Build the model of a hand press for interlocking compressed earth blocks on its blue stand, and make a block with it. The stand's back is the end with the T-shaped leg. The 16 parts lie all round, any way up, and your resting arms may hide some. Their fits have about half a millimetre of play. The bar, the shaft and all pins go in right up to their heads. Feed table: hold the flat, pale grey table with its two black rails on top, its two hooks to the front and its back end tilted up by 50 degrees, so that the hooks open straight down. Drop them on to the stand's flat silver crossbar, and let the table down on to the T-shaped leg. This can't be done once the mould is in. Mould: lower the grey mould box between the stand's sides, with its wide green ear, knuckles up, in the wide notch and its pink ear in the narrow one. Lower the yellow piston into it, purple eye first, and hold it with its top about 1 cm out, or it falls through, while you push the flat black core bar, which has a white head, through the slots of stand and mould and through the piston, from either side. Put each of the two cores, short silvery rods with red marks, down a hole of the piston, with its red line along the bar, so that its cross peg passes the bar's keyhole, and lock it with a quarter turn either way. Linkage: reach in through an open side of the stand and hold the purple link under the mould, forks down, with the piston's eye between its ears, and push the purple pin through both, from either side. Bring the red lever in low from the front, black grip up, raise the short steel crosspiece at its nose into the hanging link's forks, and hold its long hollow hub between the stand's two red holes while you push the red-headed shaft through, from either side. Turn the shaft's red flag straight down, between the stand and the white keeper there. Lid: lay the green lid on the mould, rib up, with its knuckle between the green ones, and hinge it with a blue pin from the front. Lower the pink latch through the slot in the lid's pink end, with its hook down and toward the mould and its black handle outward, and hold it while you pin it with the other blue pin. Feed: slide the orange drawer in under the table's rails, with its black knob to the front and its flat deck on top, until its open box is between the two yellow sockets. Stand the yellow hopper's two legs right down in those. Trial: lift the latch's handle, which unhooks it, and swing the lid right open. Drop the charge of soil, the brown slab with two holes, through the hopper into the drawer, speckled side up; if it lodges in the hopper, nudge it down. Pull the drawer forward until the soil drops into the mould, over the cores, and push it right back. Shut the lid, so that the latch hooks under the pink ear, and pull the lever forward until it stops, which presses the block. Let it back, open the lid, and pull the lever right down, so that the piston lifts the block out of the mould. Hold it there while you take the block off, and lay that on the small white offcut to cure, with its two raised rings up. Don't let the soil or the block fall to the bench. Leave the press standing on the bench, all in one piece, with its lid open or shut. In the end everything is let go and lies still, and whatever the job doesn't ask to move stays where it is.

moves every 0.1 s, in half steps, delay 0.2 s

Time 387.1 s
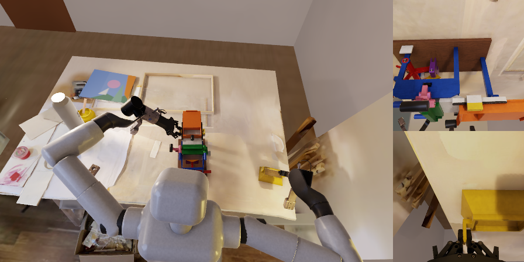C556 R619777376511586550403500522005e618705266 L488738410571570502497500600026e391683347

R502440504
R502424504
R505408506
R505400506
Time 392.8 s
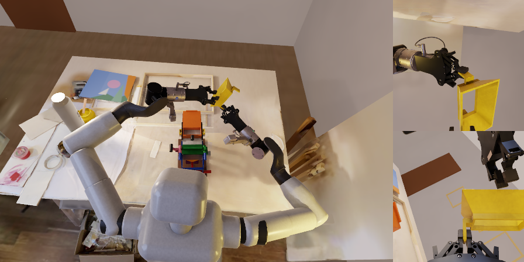C556 R534711428434472569547412510005e617735313 L527688424594525524476498597026e405685358

L514502503
L512502503
L512500503
L510500503
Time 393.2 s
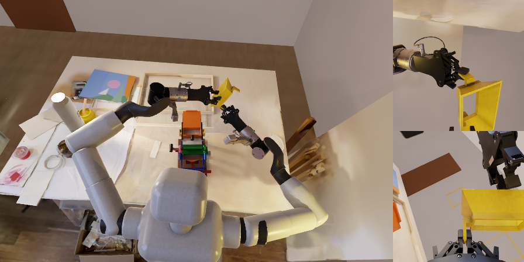C556 R534711428434472569547412510005e617735313 L529689424594525524476498597026e406685359

L510500501
L508500501
L508500501
L508500503
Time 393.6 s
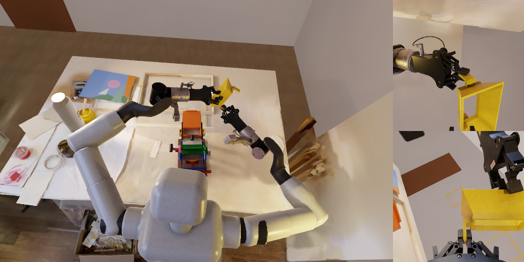C556 R534711428434472569547412510005e617735313 L531689425594525524476498597026e408685360

L508500503
L508500501
L508500501
L508500501
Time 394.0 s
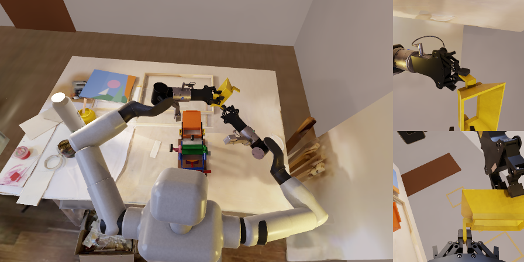C556 R534711428434472569547412510005e617735313 L532689425594525523476498597026e409685361

L508500503
L506500501
L506500501502502498487
L506500501502502498487
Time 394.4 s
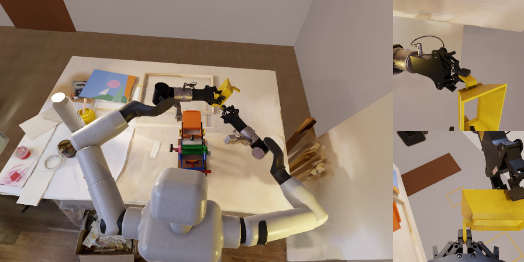C556 R534711428434472569547412510005e617735313 L534690425594525524476498597026e410685361

L506502501500500500491
L504500502
hold
L502498500500500500486
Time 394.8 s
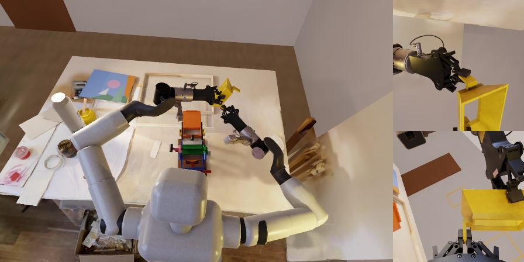C556 R534711428434472569547412510005e617735313 L535690425594524523477498597014e410685362

L502500498500500500486
L502500500500500500493
L500498500
hold
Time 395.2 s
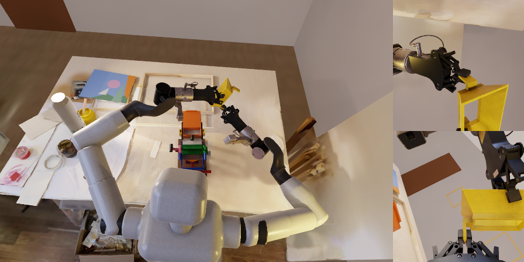C556 R534711428434472569547412510005e617735313 L535690426594525523477498597004e411685362

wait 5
R500500500500500500520
R500500500500500500520
R500502500500500500517
hold
hold
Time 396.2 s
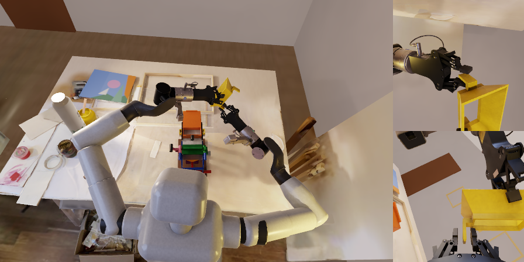C556 R534711428434472569547413509022e617735313 L535690426594525523476498597004e411685362

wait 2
R504504496
R509506491
R518510482
R524512476
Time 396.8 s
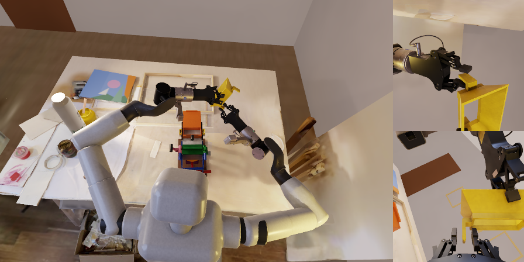C556 R535711428434471569547412509024e617735313 L535690426594525523476498597004e411685362

R520510482
R517508484
R515506485
R513506487
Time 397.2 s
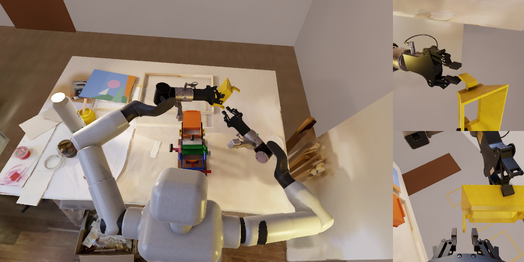C556 R538713424434471569547412509024e619732308 L535690426594525523476498597004e411685362

R511506489
R509506489
R507504493
R507504493
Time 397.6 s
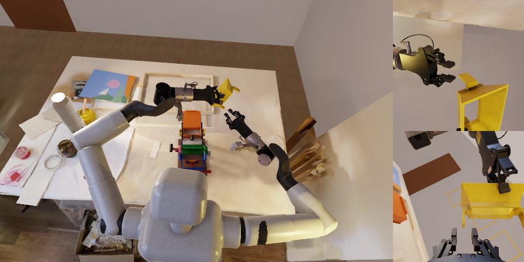C556 R541714422434471569547412509024e620730305 L535690426594525523476498597004e411685362

R509504491
R507504493
R504502498
hold
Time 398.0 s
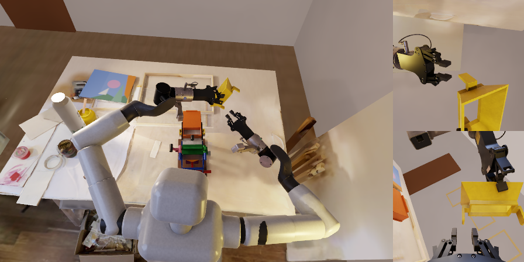C556 R542715420434471569547412509024e621728303 L535690426594525523476498597004e411685362

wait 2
L501498488503502506498e499490494
L496492458508508519497e500460480
L487488425513514535498e502426458
L472484410514514547497e502406436
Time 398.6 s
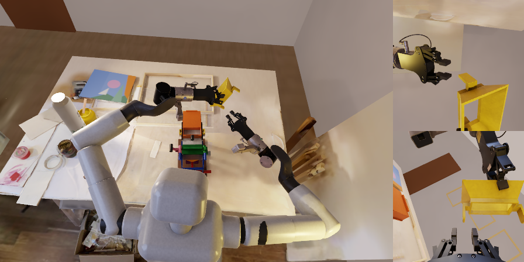C556 R543715420434472569547412509024e621728303 L535689424594527522478496597004e411683360

L456484414514508549497e501406426
L452484432514502541497e499424428
L462490459509500527498e499452448
L482498484503498512497e502478476
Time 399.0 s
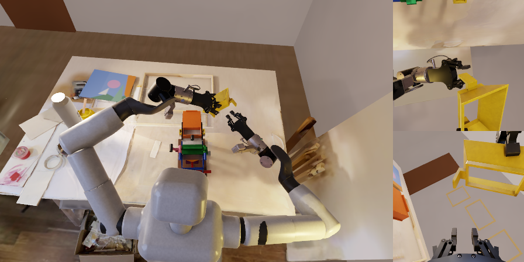C556 R543715420434472569547412509024e621728303 L529686407583552518489483598004e411668350

L494506499
L498508500
L496506502
L496504502
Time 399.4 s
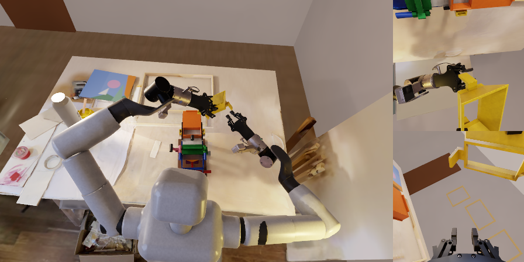C556 R543715420434472569547412509024e621728303 L526685403579558520490480597004e411662344

L498504502
L498506500
L498504502
L498504502
L498504500
L496504502
L496504502
L496504502
L498504502
L498504502
L498504502
L498504502
L498504502
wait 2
L491570507504494526498e516490499
L452704520517482577498e552472495
L394776528533476616497e581460489
L383712521531484598498e571466487
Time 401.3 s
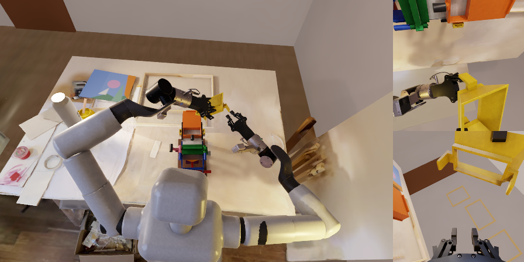C556 R543715420434472569547412509024e621728303 L522696406568568526488475596004e413661344

L436586508514494545498e535484491
L484516501503498512497
hold
hold
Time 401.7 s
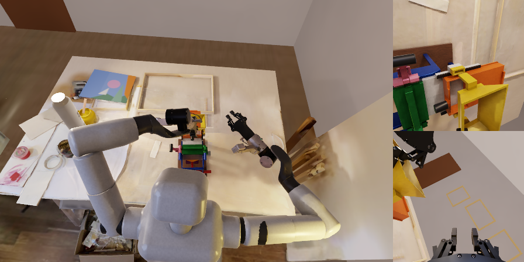C556 R543715420434472569547412509024e621728303 L506730410524587543497456590004e424656342

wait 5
L500502500
L500504500
L500508500
L500510498
L500512496500502498497
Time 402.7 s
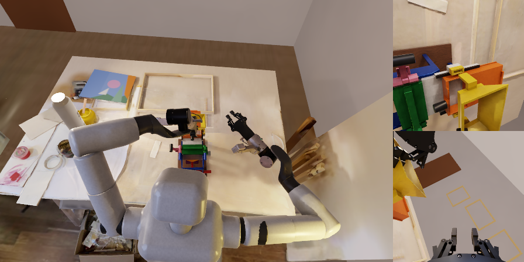C556 R543715420434472569547412509024e621728303 L506730410524587544497456590004e424656342

L500510498
L500510498
L500510498
L500508496
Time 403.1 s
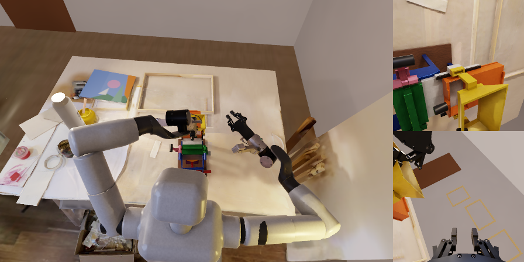C556 R543715420434472569547412509024e621728303 L506731410524586544497455589004e424657342

L500506498
hold
hold
hold
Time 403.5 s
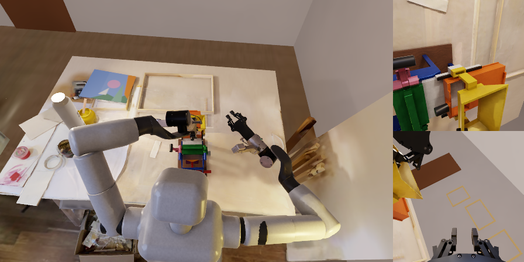C556 R543715420434472569547412509024e621728303 L506732410524586544498455589004e423657343

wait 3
L500504498
L500508498
L500508498
L500506500
L500506500
L500508500
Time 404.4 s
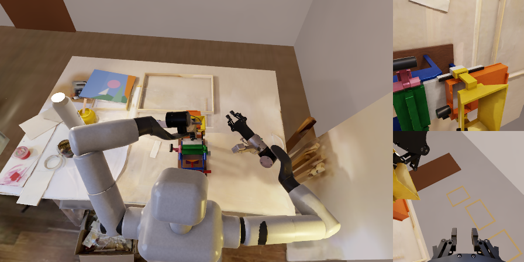C556 R543715420434472569547412509024e621728303 L506733410525587544497456590004e423657343

L500508500
L500506500
L500506500
L500508500
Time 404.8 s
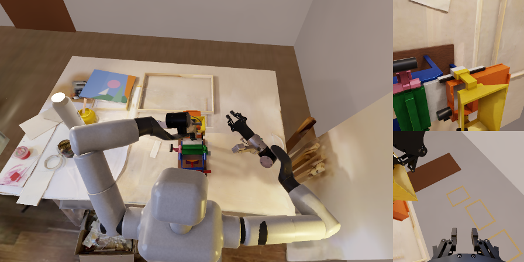C556 R543715420434472569547412509024e621728303 L506734410525587544497456590004e423658344

L500508500
L500508500
L500506500
L500508498
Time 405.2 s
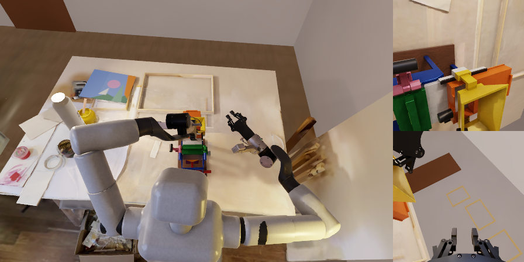C556 R543715420434472569547412509024e621728303 L506736410525587544497456590004e423658344

L500508498
L500508500
L500508500
L500508500
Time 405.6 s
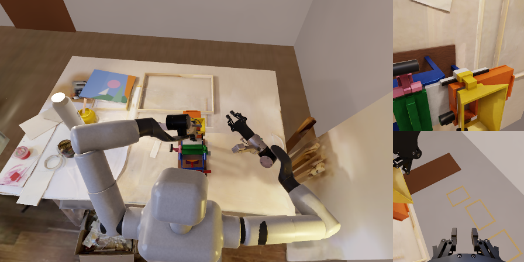C556 R543715420434472569547412509024e621728303 L506737410525587544497456590004e423658345

L500508500
L500508500
L500506500
hold
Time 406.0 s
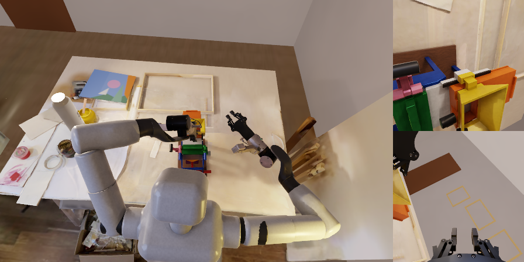C556 R543715420434472569547412509024e621728303 L506739410525587544497456590004e423659345

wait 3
L498502498500500500521
L498502498500500500521
L500502498500500500517
L500500500
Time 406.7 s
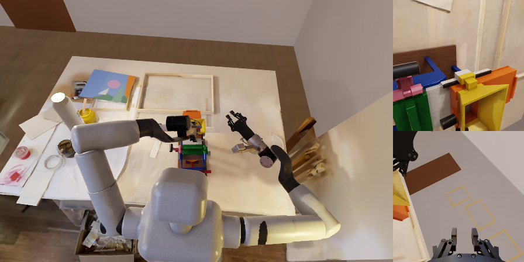C556 R543715420434472569547412509024e621728303 L506739410525586544497455589013e423659346

hold
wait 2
L500496498
L498492496
L495480490
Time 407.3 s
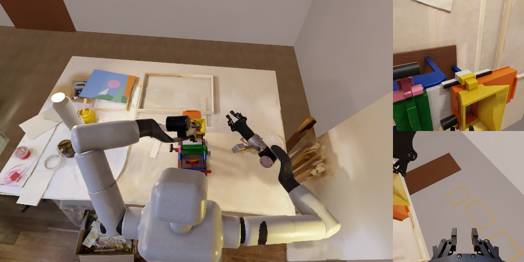C556 R543715420434472569547412509024e621728303 L506739410525586544497455590023e423659345

L493470487
L490458481
L488450477
L490458483
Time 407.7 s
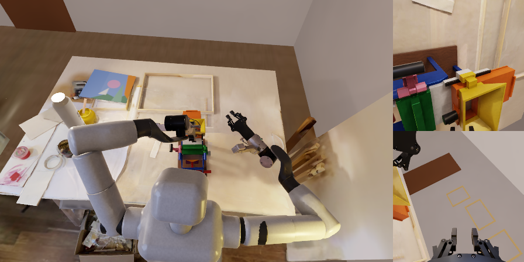C556 R543715420434472569547412509024e621728303 L505736408525587543497456590023e421658343

L495468488
L497484494
L500492498
hold
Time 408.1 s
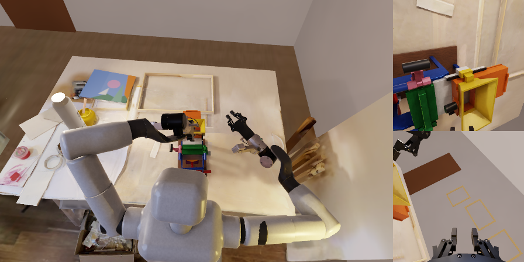C556 R543715420434472569547412509024e621728303 L503729404525587543497456590023e419656339

hold
L481494490e481502492
L439490467496502498500e431512474
L413488450492504497500e396526459
L426492455493504495500e408528464
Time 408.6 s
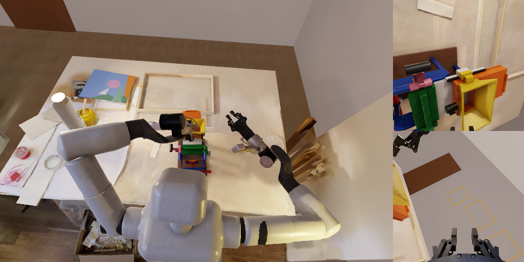C556 R543715420434472569547412509024e621728303 L500728403525587543498456590023e416656337

L466496477e454516480
L491498493
hold
hold
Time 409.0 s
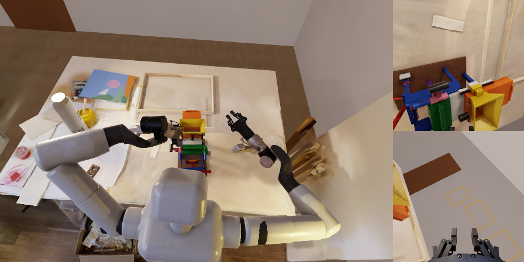C556 R543715420434472569547412509024e621728303 L489727396528588539499459591023e401660332

hold
L496504500495500494500e488510501
L482514500480502480500e456536506
L460528500463504463500e422572507
L436538500454504454500e402600501
L421548491454504454500e405610489
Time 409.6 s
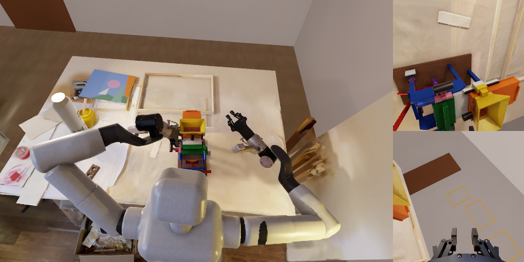C556 R543715420434472569547412509024e621728303 L487729395537588530498468595023e396665332

L422550485462502461500e422600479
L445538489476500474500e450568480
L474518496489498489500e479530490
L492504501
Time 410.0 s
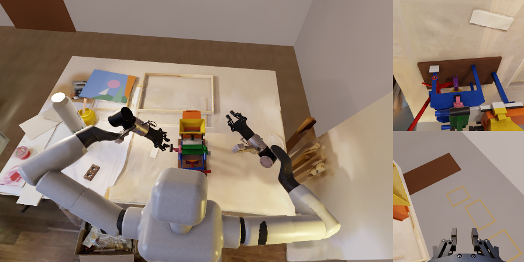C556 R543715420434472569547412509024e621728303 L473737392561579505497496600023e380683331

hold
hold
hold
L502502502500500500533
L504506502500500500533
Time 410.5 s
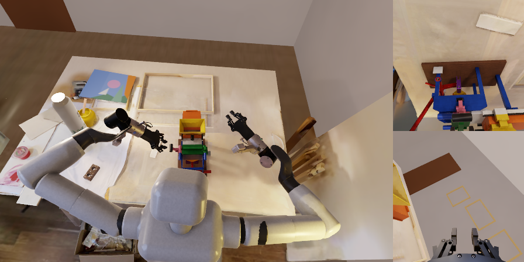C556 R543715420434472569547412509024e621728303 L471738392564577503497499600023e378686330

L510512503500500500523
L514514501500500500506e499514514
L514514499e499518514
L510510497
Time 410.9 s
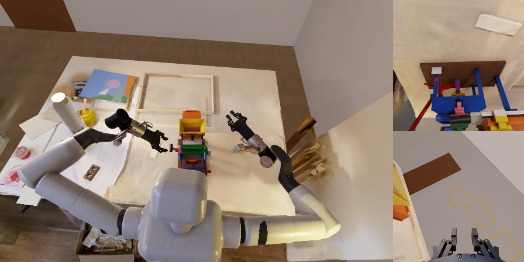C556 R543715420434472569547412509024e621728303 L472740393563577503496499600055e378686330

L508510497
L510510499
L512510497
L512510497
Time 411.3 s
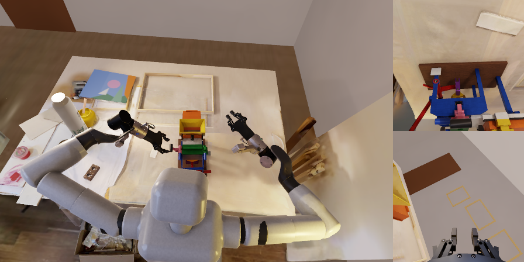C556 R543715420434472569547412509024e621728303 L474742393564577503496499600055e378688332

L510508497
L510508497
L510506497
L510506497
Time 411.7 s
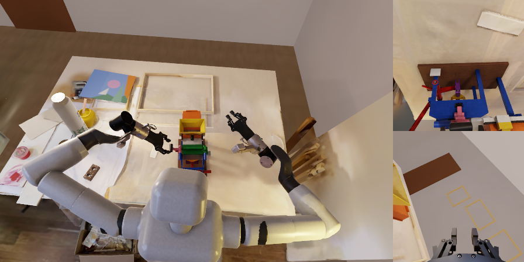C556 R543715420434472569547412509024e621728303 L475744393563577503496499600055e378689333

L510506497
L510506497
L510506497
L508506497
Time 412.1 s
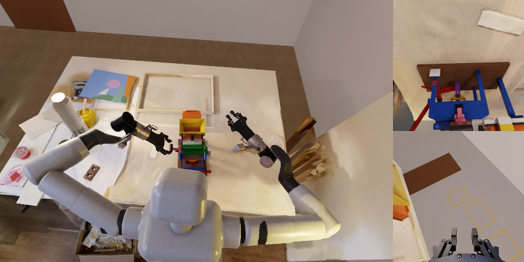C556 R543715420434472569547412509024e621728303 L476745393563577503496499600055e379688334

L508506497
L510506497
L508504497
L508504495500502498495
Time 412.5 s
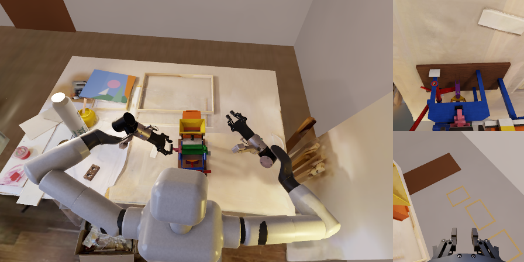C556 R543715420434472569547412509024e621728303 L477746393563577503496499600055e379689334

L508504497500502498495
L508506497
L506502499
L504500498
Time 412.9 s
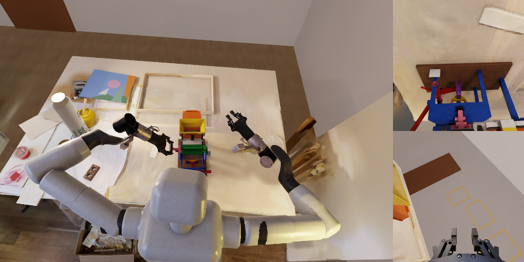C556 R543715420434472569547412509024e621728303 L478747393564577503496499600051e379689335

L504500498500502500477
L504500498500502500477
L504500500500500500484
L502500500500500500490
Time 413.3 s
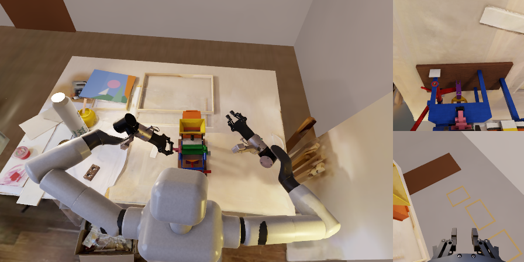C556 R543715420434472569547412509024e621728303 L478747393564577503496500600042e380689335

L502500500500500500490
L502500498500500500490
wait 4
L506494499
L508488499
L514478501
